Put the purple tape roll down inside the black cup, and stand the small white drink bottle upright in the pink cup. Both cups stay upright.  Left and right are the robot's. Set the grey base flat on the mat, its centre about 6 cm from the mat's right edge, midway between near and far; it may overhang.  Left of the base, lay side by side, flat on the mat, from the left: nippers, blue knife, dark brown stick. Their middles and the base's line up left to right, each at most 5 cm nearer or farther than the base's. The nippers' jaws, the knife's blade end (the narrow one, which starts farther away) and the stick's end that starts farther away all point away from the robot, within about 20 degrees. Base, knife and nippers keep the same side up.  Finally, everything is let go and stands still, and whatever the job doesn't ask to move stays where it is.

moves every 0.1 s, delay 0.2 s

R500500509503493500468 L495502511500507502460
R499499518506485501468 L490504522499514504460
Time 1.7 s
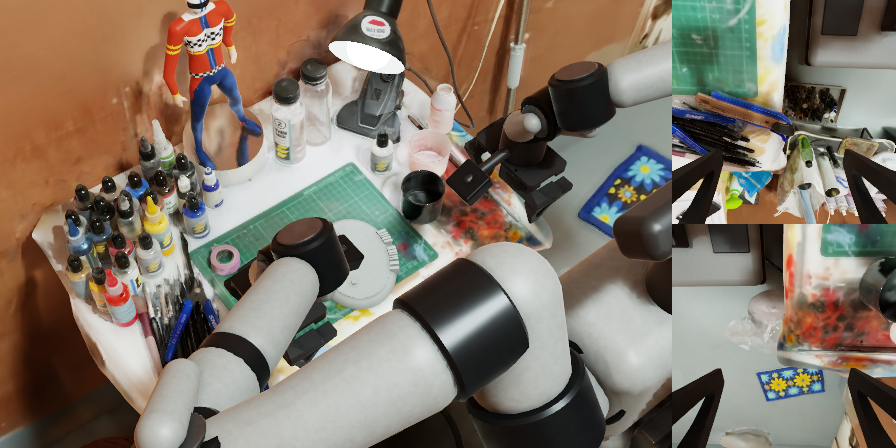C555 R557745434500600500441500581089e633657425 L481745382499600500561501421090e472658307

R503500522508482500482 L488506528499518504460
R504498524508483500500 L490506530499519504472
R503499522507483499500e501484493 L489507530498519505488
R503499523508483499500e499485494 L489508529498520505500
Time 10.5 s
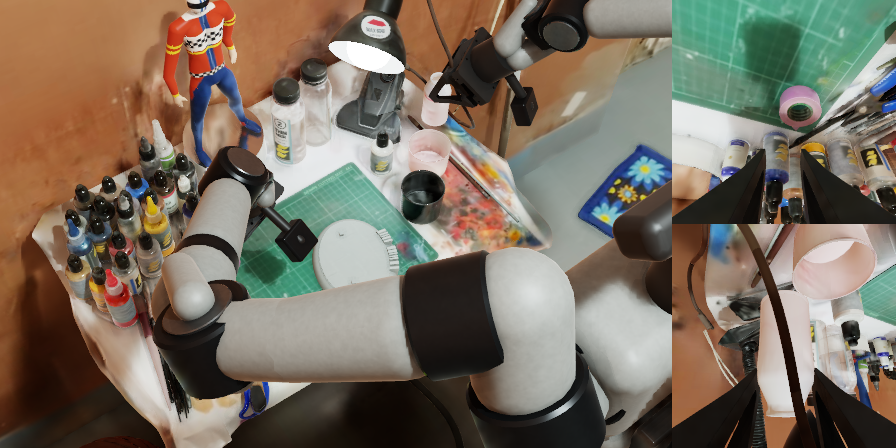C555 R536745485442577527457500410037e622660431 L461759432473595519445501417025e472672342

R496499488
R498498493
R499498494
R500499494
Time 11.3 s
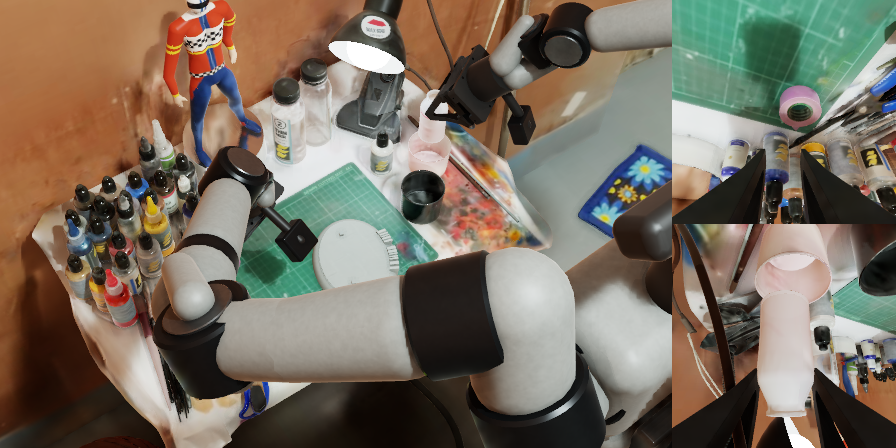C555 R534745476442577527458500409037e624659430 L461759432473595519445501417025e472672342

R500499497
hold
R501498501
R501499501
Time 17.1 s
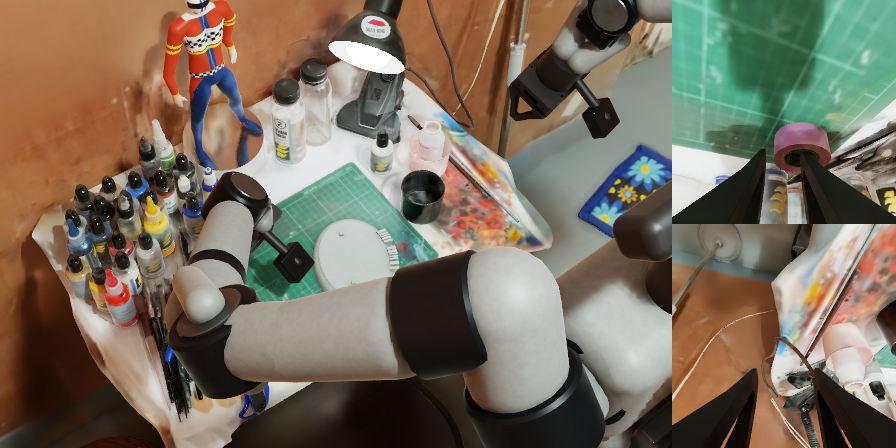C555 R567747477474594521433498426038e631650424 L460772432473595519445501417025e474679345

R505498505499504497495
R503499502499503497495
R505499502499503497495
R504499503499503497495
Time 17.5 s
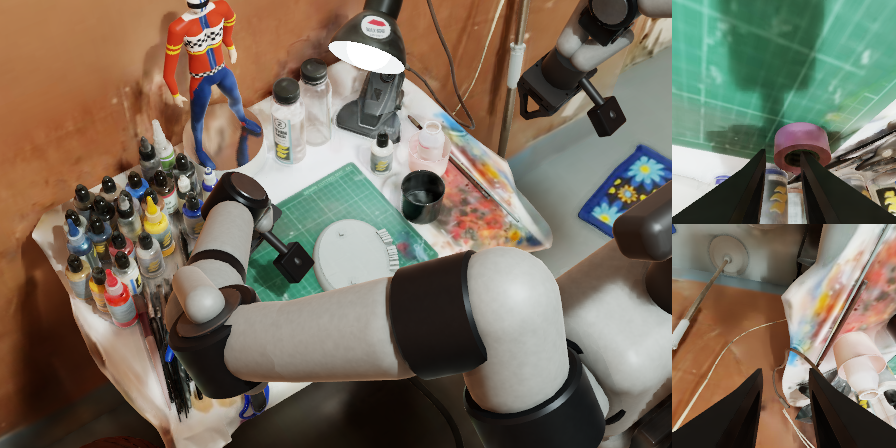C555 R571748477479596519429499430031e630651425 L460772432473595519445501417026e474679345

R502498503500502498495 L500499500500500500495
R500497502501501499495 L500499500500500500495
R499497502501500500495 L500499500500500500495
R499497502501500500495 L500500500500500500495
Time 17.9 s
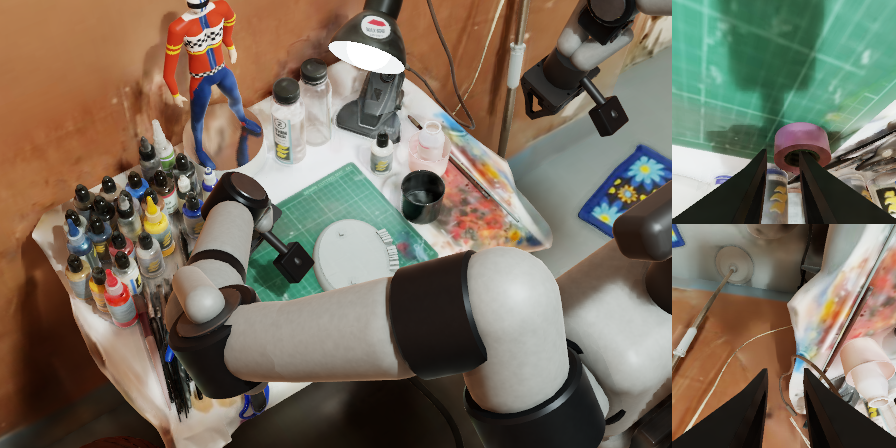C555 R572749478482597518427500431023e629651425 L460772432473595519445501417021e474679345

R499497501501500500495 L500500500500500500495
R499497501500500500495 L500500500500500500495
R500497502 L500500500500500500495
R499498501 L500500500500500500495
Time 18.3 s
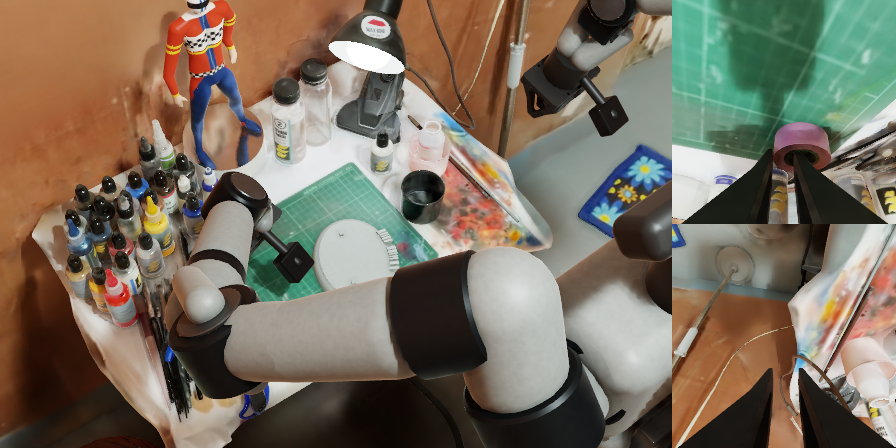C555 R572749478482597518427500431016e629651425 L460772432473595519445501417014e474679345

L500500500500500500495
L500500500500500500495
L500500500500500500495
L500500500500500500508
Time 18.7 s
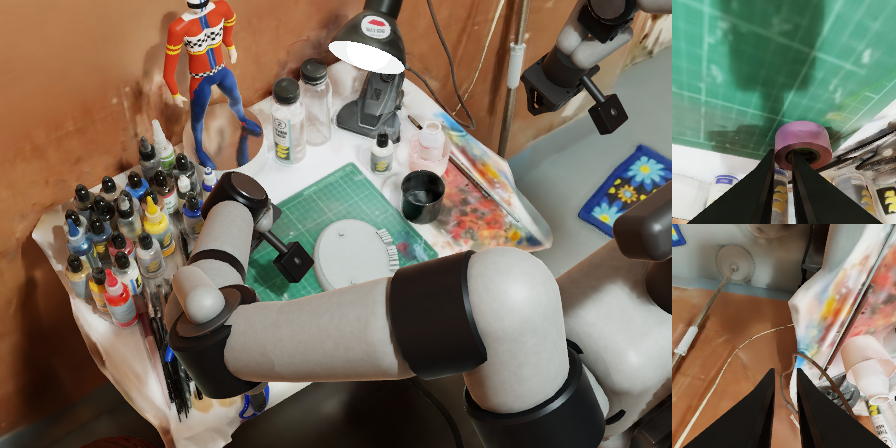C555 R572748478482597518427500431015e629651425 L460772432473595519445501417012e474679345

hold
hold
hold
L502488501
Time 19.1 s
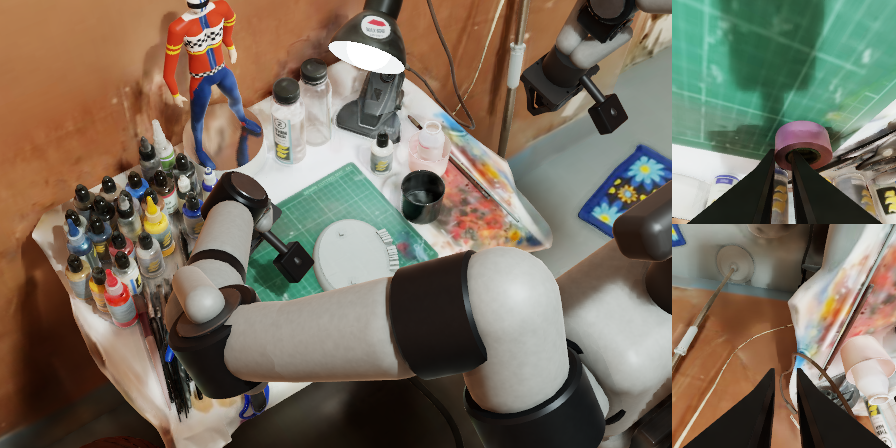C555 R572748478482597518427500431015e629651425 L460772432473595519445501417012e474678345

L504477501
L516468505501501499500
L523466508501501498500
L529474508501500497500
L529480508501500498500
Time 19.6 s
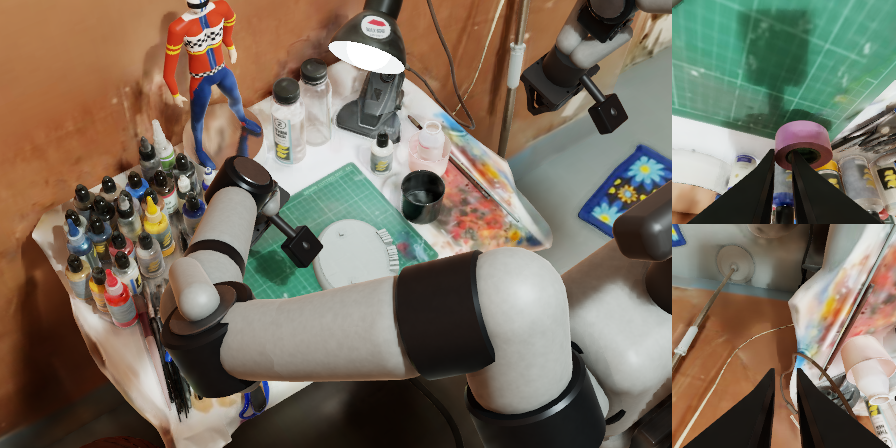C555 R572748478482597518427500431015e629651425 L467761435477595521443505418012e473675344

L529484507500500498500
L531489508500501498500
L534492510501501498500
L539495511502501497500
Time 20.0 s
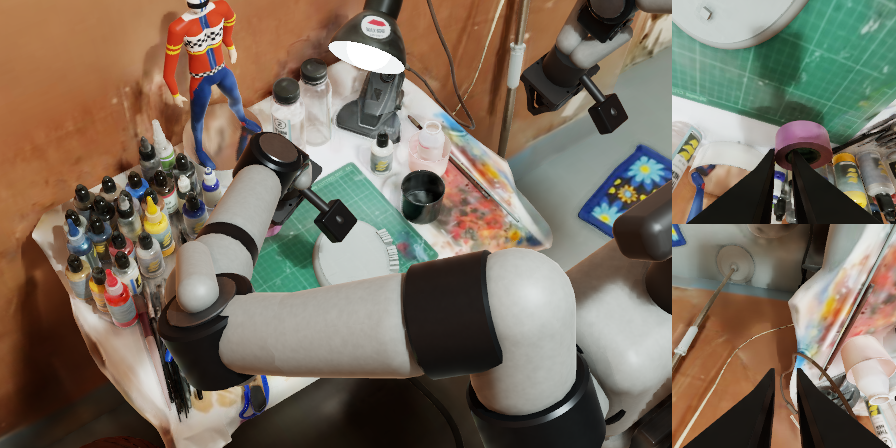C555 R572748478482597518427500431015e629651425 L477754438480595523444508418012e473672345

L525497506
L524499506500501498500
L530500507500501497500
L540499511501502496500
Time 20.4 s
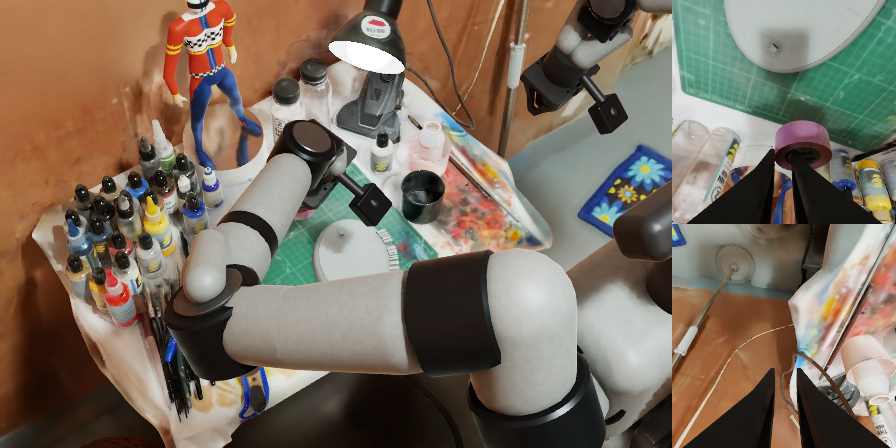C555 R572748478482597518427500431015e629651425 L488752442482595526443512419012e474673347

L529501506
L526502505
L530501507500500498500
L540500511501501496500
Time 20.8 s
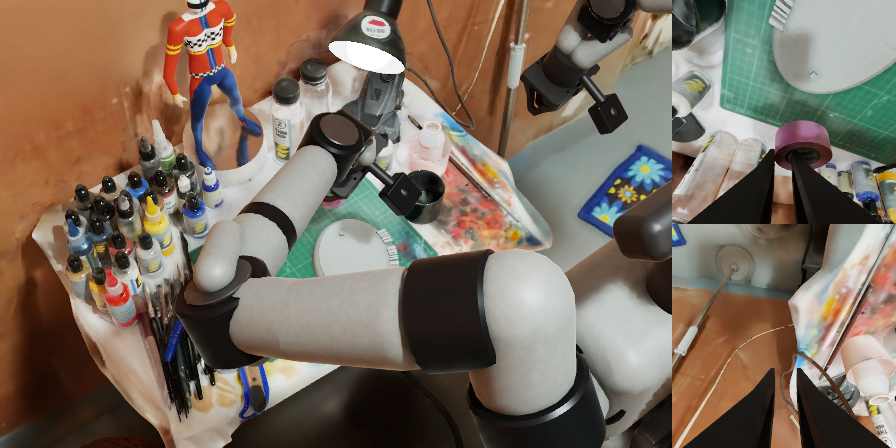C555 R572748478482597518427500431015e629651425 L498751446486595528443515419012e476675351

L527500505
L526501504500501498500
L531502507500501498500
L538502509500502497500
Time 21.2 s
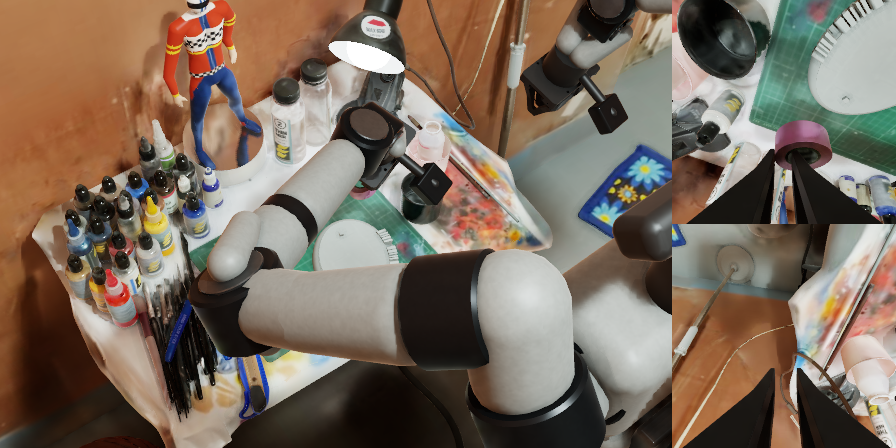C555 R572748478482597518427500431015e629651425 L509750450490595531443520420012e479677355

L525502505
L515505504500500499500
L514507504
L518507504500500499500
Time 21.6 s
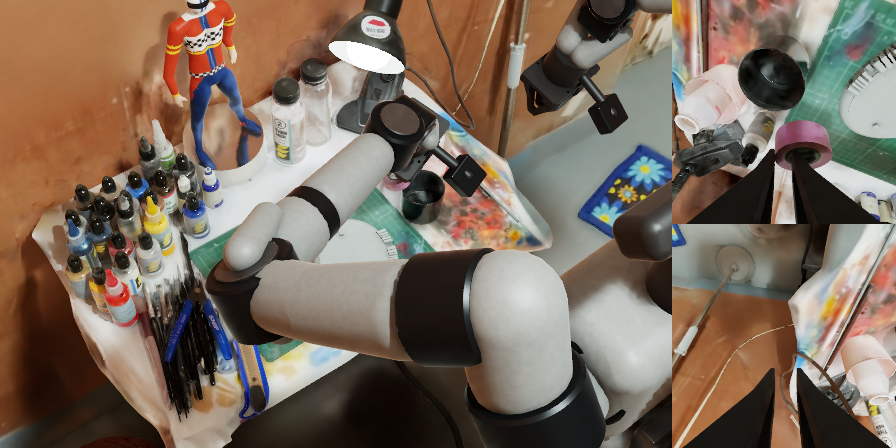C555 R572748478482597518427500431015e629651425 L521749453494594532442523422012e482680359

L517505504
L508504502
L506506501499499500500
L506506500500500499500
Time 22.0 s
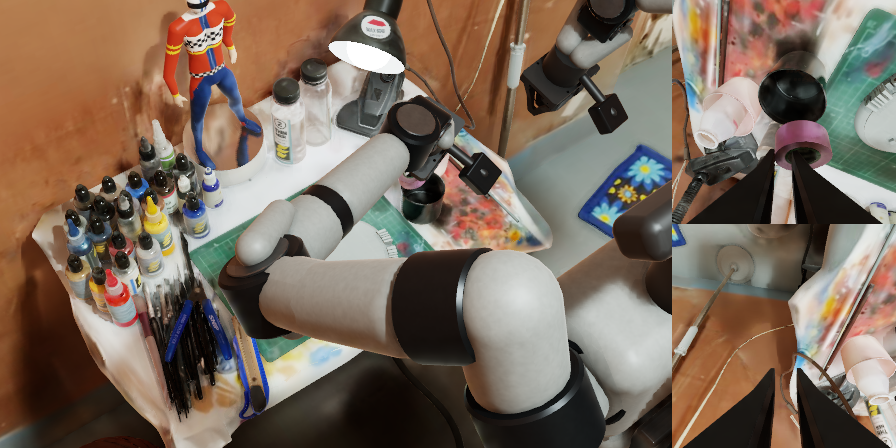C555 R572748478482597518427500431015e629651425 L527751455496594533442525423012e484682362

L506506500
L506505500
L507504502
L506504502
